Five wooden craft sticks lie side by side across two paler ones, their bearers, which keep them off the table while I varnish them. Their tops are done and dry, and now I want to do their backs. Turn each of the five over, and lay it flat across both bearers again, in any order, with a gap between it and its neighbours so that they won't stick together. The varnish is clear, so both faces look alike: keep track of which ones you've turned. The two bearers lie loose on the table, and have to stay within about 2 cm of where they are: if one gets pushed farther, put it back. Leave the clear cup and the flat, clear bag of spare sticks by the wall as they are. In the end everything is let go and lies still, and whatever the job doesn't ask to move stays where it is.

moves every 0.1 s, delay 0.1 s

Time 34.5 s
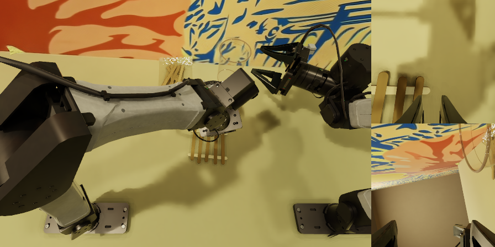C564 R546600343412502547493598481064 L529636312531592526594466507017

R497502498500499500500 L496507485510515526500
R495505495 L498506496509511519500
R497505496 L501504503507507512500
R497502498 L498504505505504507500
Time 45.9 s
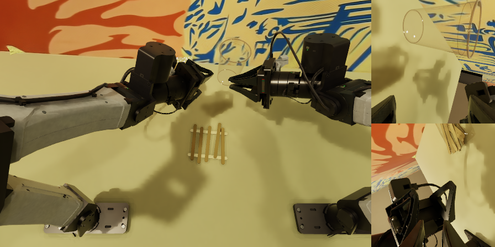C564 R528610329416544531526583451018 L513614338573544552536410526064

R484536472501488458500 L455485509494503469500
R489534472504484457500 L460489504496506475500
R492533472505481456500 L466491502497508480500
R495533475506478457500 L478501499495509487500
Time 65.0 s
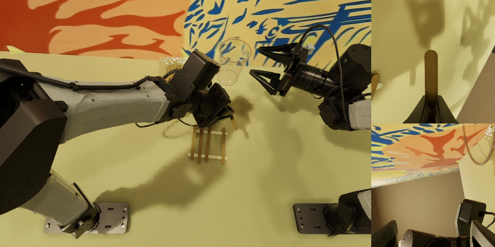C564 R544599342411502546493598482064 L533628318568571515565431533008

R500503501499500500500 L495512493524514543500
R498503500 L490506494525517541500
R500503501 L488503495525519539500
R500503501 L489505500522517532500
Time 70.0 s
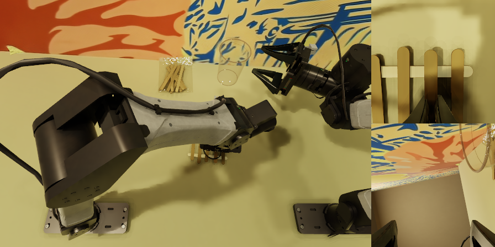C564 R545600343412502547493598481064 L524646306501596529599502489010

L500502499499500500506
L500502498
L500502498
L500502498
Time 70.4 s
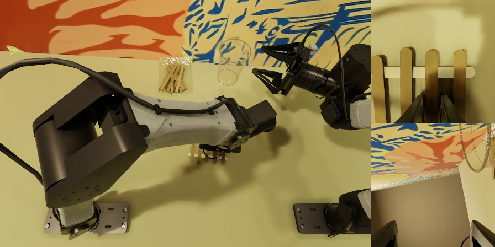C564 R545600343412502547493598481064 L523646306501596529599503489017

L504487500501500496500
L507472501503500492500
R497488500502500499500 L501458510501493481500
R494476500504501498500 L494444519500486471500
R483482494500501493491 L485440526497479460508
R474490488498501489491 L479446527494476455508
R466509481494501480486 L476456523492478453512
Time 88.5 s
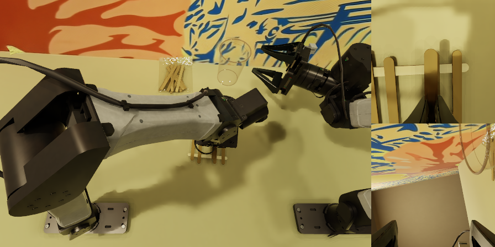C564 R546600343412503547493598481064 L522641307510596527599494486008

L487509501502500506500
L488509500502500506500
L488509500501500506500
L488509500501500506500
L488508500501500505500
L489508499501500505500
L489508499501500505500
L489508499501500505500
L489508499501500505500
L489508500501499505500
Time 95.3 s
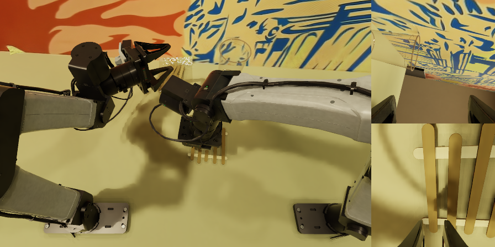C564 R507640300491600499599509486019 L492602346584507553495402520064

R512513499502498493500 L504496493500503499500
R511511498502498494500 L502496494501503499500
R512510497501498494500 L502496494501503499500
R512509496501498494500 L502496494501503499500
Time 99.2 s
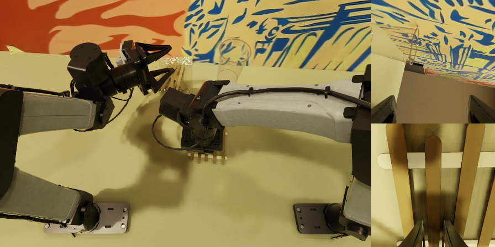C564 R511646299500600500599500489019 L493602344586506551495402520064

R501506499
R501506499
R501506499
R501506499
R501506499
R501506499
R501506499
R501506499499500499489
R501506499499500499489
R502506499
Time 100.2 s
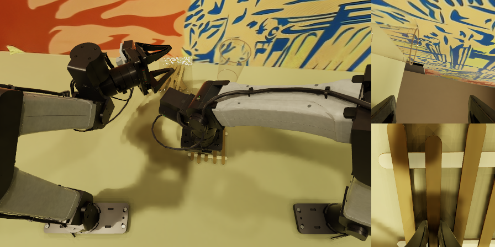C564 R511646299500600500599500489011 L493602344586506551495402520064

R503506499
R503506499
R503506499
R503506499
R502506499
R503506499
R503506499
R502506499
R503506499
R503506499
R502506499
R499493500500500501500
R496481502502500505500
R494476503503500507500
R493472504504500508500
R492465508504503512500 L501500500
R491460513504506515500 L503500499
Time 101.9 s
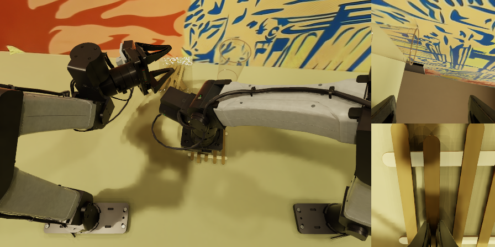C564 R511645299499600500599501489008 L493602344586506551495402520064

R484460521502511525500 L505500498500501500500
R475461528501516535500 L507500497500502500500
R477462531498518541500 L509500495500503500500
R480463529495517543500 L511500494500504500500
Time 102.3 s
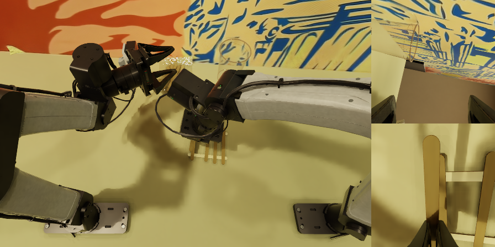C564 R506638306479598507596522482008 L494602343587506549495402520064

R485459526493513544500 L514500492500504500500
R489455524493510545500 L516500490500505500500
R497448519494506545500 L517500489500505500500
R504442514495503545500 L517500489500505500500
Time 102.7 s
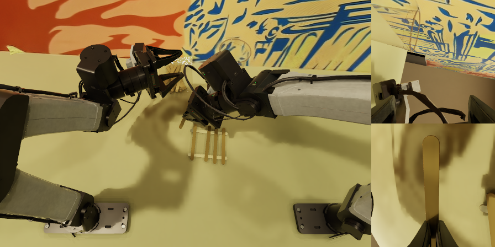C564 R500630320436575517568566467008 L500602340590506543497402521064

R513438506498498543500 L517500488500506500500
R520436499500494542500 L517500488500506500500
R528438487503490538500 L517500487500506500500
R533441478505487534500 L518500486500506500500
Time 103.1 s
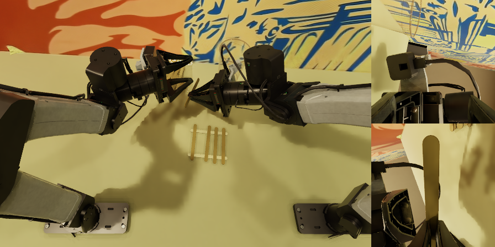C564 R505614327410537523529591469008 L506602335593506537498402521064

R531449470506485527500 L517500486500506500500
R528456467507484522500 L517500486500506500500
R513475469503485514500 L515500487500505500500
R501492473498487507500 L514500487500505500500
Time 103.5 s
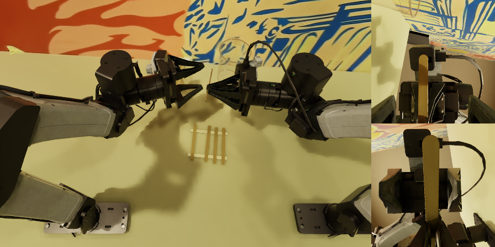C564 R514601321402507517503598480008 L512602330595506529500402521064

R497497483498491503500 L512500489500505500500
R499497492500495501500 L511500490500504500500
R499494494502496501500 L510500491500504500500
R500492495503496502500 L509500492500503500500
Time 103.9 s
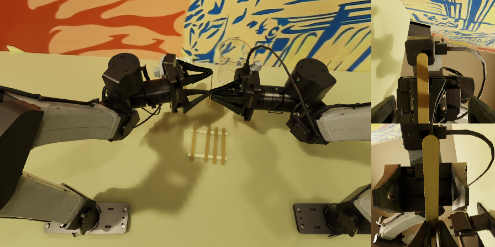C564 R515602318401504512501598478008 L516602325597506524501402521064

R500492495503496502500 L506500495
R500493495502497502500 L504500497500501500500
R500493495502497501500 L502500500500500500486
R500493495502497501500 L501500501500500500486
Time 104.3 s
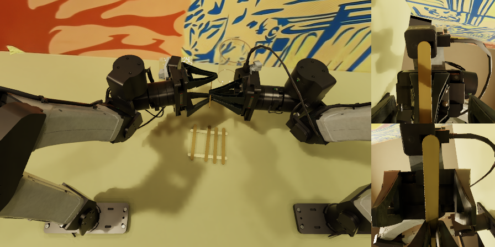C564 R515602318401504512501598478008 L518602323598506521502402521064

R500493495502497501500 L500500501500500500493
R500492495503497502500
R500492496503497502500
R500492496502497501500
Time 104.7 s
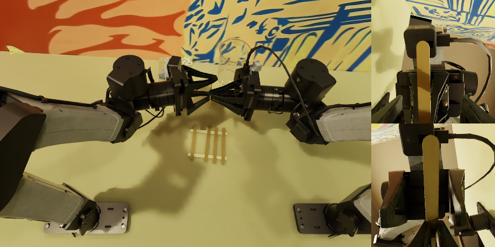C564 R515602318401504512501598478008 L518602323598506521502402521050

R499493496502497501500 L500500501500500500484
R499492496503497501500 L500500501500500500484
R500491496503497502500 L500500501500500500492
R499491496503497502500
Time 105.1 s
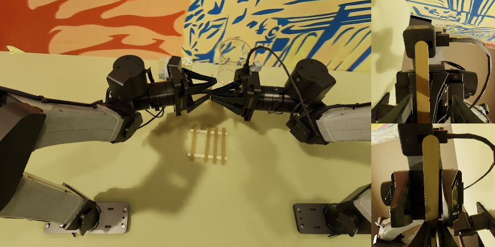C564 R515602318401504512502597478008 L518602323598506521502402521035

R499491496503497502500
R499491496503497502500
R499491496503497502500
R499492496503497502500
R500492496503497502500
R500493496502497501500
R500494496502497501500
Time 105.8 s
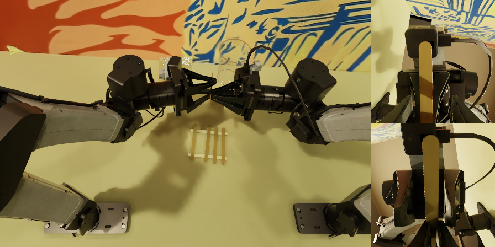C564 R515601318401504511501598479008 L518602323598506520502402521034

R499494496502497501500
R500494497502497501500
R500494497502498501500
R500494497
R500494497
R500494497
R500494497
R500494497
R500494498
R500494498
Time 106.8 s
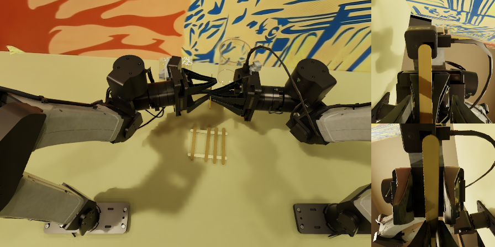C564 R515601317401504510501598479008 L518602323598506520502402521034

R500494499
R500494499
R500494500
R500494500
R500494500
R500494500
R500494500
R500494500
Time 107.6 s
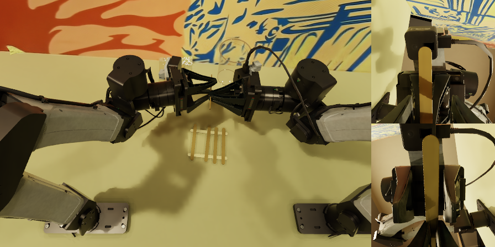C564 R515601317401503509501598479008 L518602323598506520502402521034

R500496500
R500497500
R500498501
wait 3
L500500500500500500473
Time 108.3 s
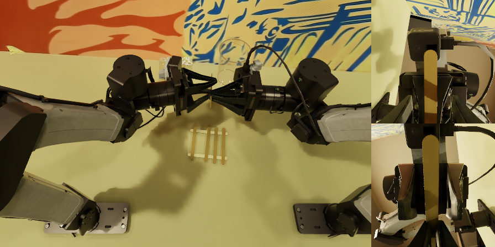C564 R515600317400503509501598480008 L518602323598506520502402521034

L500500500500500500473
L500500500500500500489
hold
hold
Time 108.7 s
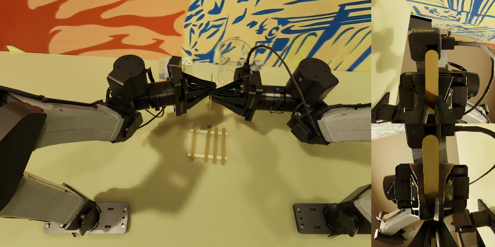C564 R515600317400503509501598480008 L518602323598506520502402521008

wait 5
R499499501500500500515
R499499501500500500515
R500500500500500500508
hold
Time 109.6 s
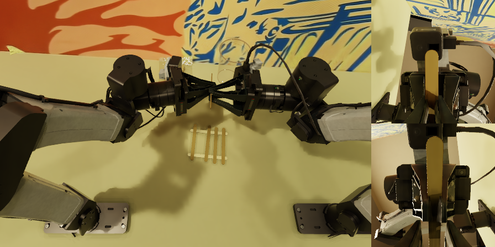C564 R514600317400503509501598480022 L518602323598506520502402521008

hold
hold
R507501508500503500540
R514501516500506500540
R522501524500509500521 L497489508502497500500
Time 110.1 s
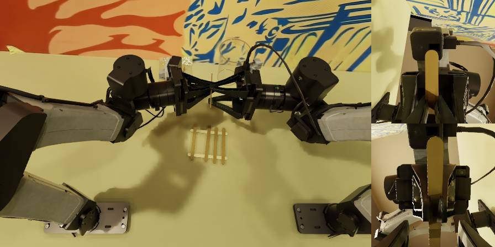C564 R515600318401503510501598480053 L518602323598506520502402521008

R528501531499512500500 L494478515505495500500
R535501535499514500500 L506499517501493509500
R540501537500515500500 L518522517498492517500
R544501537500516500500 L523539512499491528500
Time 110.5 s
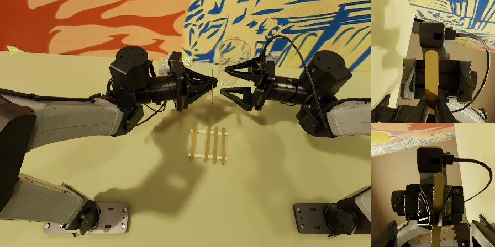C564 R525600328403503523498598480064 L520602326597513522507404526008

R545501535500516500500 L525546509502491534500
R543501530499515500500 L516544504509493540500
R541501526499514500500 L509542501513496543500
R531501518500510500500 L498538494517501545500
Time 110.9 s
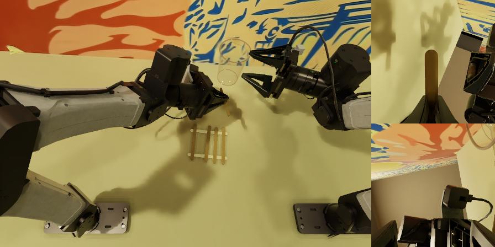C564 R540600340409503541494598481064 L528618323583551521543416534008

R523501513500508500500 L491535491519505546500
R509501505500503500500 L482529488520510546500
R499501499500500500500 L477525487520513546500
R497501498 L472519488520516544500
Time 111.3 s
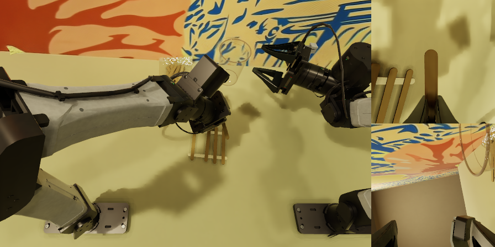C564 R546600343412503547493598481064 L526630314552583520581445520008

L471515489520518543500
L473516495517517537500
L477519500514515531500
L478523502509509522500
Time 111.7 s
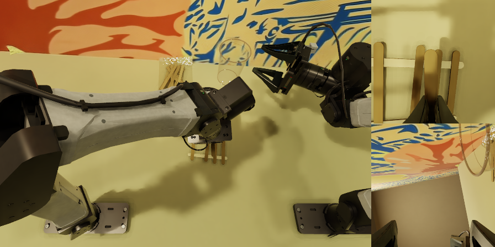C564 R546600343412503547493598481064 L520636306519595524598482496008

L478525501506505516500
L482517501504502511500
L483514499502502509500
L483513498501501508500
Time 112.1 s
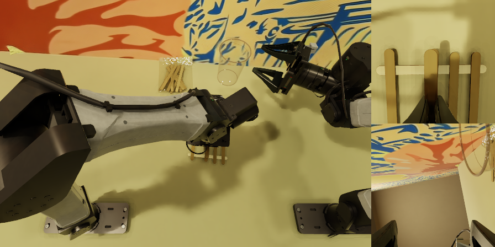C564 R546600343412503547493598481064 L517640307510595528599493490008

L484512497501501507500
L484512497501500507500
L484512497501500507500
L485511497501500507500
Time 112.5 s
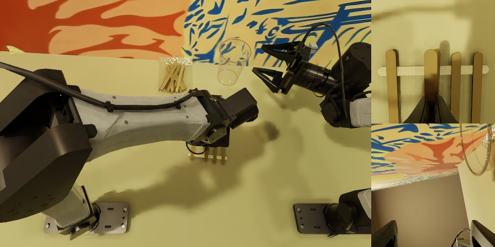C564 R546600343412503547493598482064 L517640307509595529599494489008

L485512497500500507500
L485512497500500507500
L485511497500500507500
L485510497501500506500
L485510497501500506500
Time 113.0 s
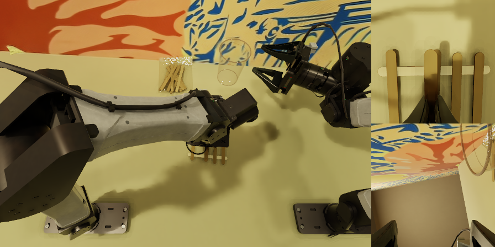C564 R546600343412503547493598482064 L517640307509595529599494489008

L485510497500500506500
L485510497500500506500
L485510497501500506500
L486510497501500506500
L485510497501500506500
L486510497500500506500
L485510497500500506500
L486510497500500506500
L486510497500500506500
L486510497500500506500
L486510497500500506500
L486510497500500506500
L487509498501500506500
L490506498501500504500
L494503499
L496502499
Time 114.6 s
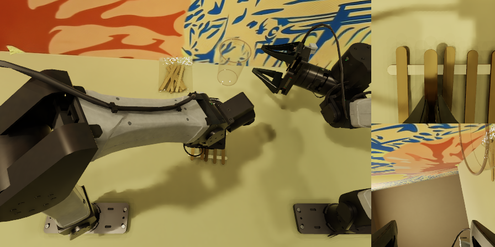C564 R546600343412503547493598481064 L514643307505596529599498490008

L498501499
L498501499
L498503499500502502500
L497505499499502503500
L496508498499502504500
L496509498499502504500
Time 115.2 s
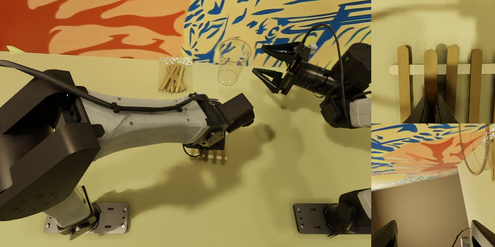C564 R546600343412503547493598481064 L514643307504596529599499489008

L497507499499501503500
L497506499
L498504499
L498502499
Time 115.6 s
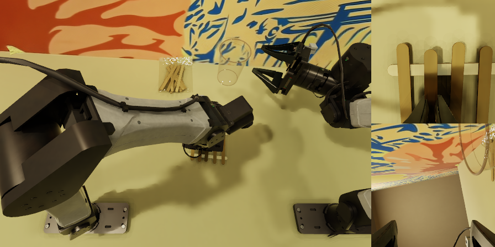C564 R546600343412503547493598481064 L513646306501596528599502488008

L498502499
L498502499
L498502499
L498502499
L498502499
L498502499
L498502499
L498502499
L498502499
L498502499499500501510
L498502499499500501510
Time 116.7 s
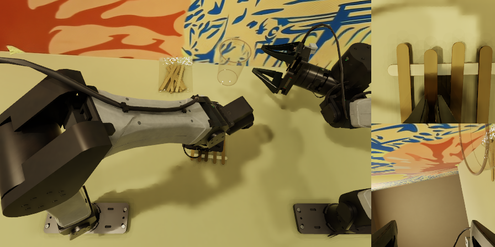C564 R546600343412503547493598481064 L513646306501596528599503488008

L499502499499500500506
L500502498
L500502498
L500502498
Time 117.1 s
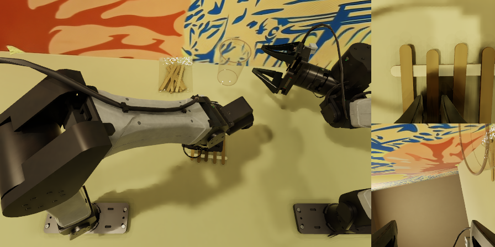C564 R546600343412503547493598481064 L512646307500596529599504488017

R496488500502500500500 L504488500501500496500
R492476500504500499500 L508474502503500492500
R481482496499500495493 L503460510502493481500
R473486495497501491493 L499447518501486470500
R463498491494500484488 L495444525498479459508
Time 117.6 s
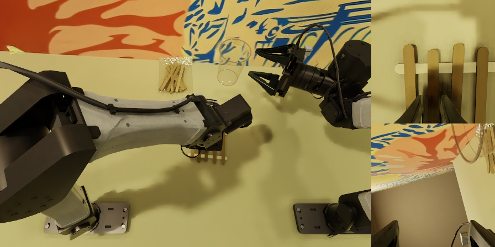C564 R543600341411508545496597474061 L512643307503595530599501488017

R459506490494500479492 L492449527495475453508
R459518488495498472489 L491455525493477451512
R461528487495496468492 L492458523492479449509
R466526485498493465488 L492455524493484449512
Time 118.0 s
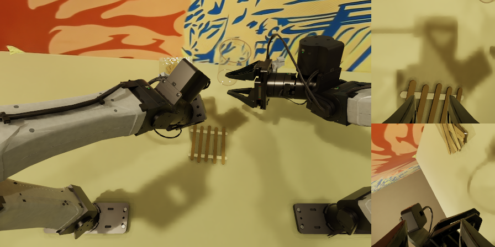C564 R526611330415542531524584452044 L508627320540583540586451515031

R468525483501490464492 L491453524494487449508
R472521481504487464489 L489457525495492450512
R474519481506484464492 L487464524494495452508
R477521481507481463488 L482465521496501455511
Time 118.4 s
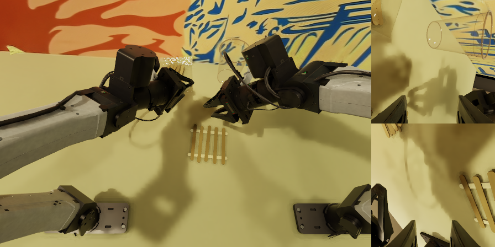C564 R515622317436576511563560451029 L502615334567552554545415526046

R479522481508479463492 L480465518498506458508
R480524485509478466500 L483473510498510466512
R481525488510478468500 L486480504497512473509
R485525494509482474500 L493488498496512482500
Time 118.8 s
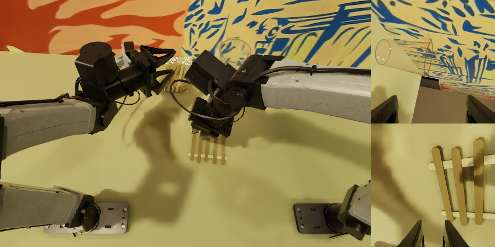C564 R508631306467594499590531468020 L494605345578518560509402519060

R489525497507485479500 L497492496496510488500
R495518504506491486500 L504494492497509493500
R498512507504495491500 L508494492499508497500
R503509506503497494500 L506494494500506498500
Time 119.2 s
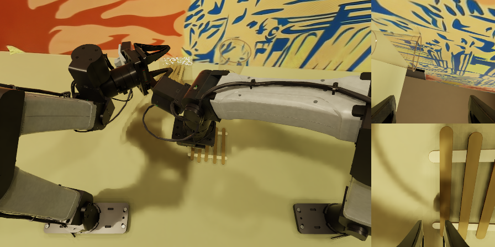C564 R504641301493600499599507487020 L492603345584508554495402521064

R505509504502498495500 L505493495501505498500
R505507503501499496500 L504493496501504499500
R505507502501499497500 L504493496501504499500
R504506502501499497500 L503492497501504499500
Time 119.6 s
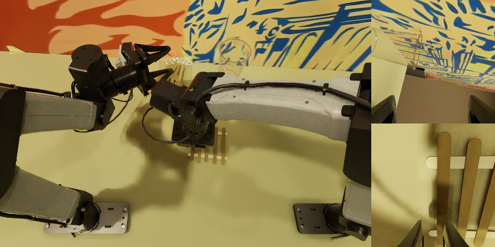C564 R504642301495600500599505489020 L492603345584508553495402521064

R505506501501499496500 L503492497501504499500
R504505502501500497500 L503492497502504499500
R504505502500500497500 L503491497502504498500
R504505502500500497500 L503491497502504499500
R504505502 L504492496502504499500
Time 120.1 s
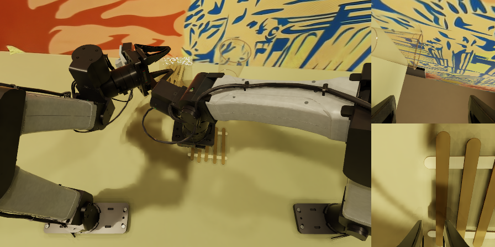C564 R505642301496600500599504489020 L492604345584508553495402522064

R504505502 L504492496502504499500
R504505502500500497500 L503492497502504499500
R504505502500500497500 L503492497502504499500
R504505502 L503492497502504499500
R504505502 L503492497501504499500
R504505502 L503492497502504499500
R503504502 L503492497502503499500
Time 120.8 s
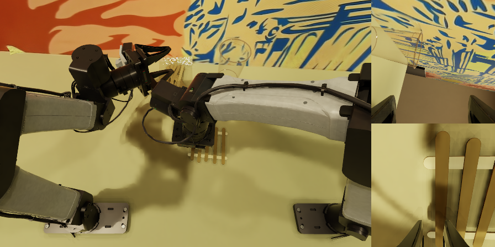C564 R505643301496600500599504489020 L492604345585508552495402522064

R502501502 L503492498502503499500
R501499502 L502492498502502499500
R501499502 L502492499502502499500
R501499502 L502492499502502499500
L502492499
L502492499
L502492499
L502492499
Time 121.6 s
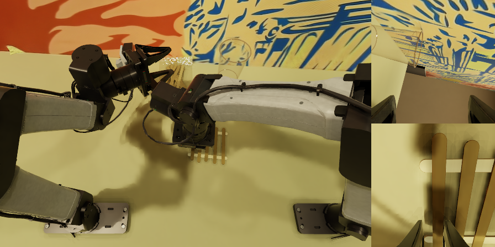C564 R505644302498600500599502489020 L492604345585508552495403522064

L501492500
L501493500
L501493501
L500493501
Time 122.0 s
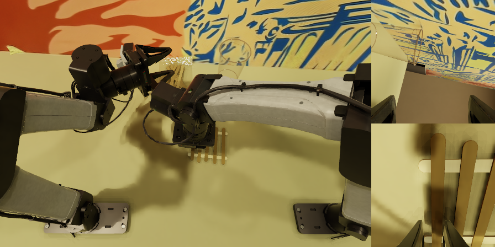C564 R506644302498600500599502489020 L493603344586507551495403522064

L500493501
R499501500 L500493501
R499503500500500499500 L500493501
R500506500 L500493501
R501509499499500498500 L500493501
R502510499 L500494501
R503511499499500497500 L500494502
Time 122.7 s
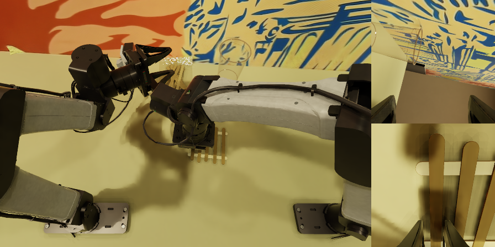C564 R506646302500600500599500489020 L493603344586507551495402522064

R503508499 L500496502
R502506499 L500496502
R502506499 L500496502
R502506499 L500496502
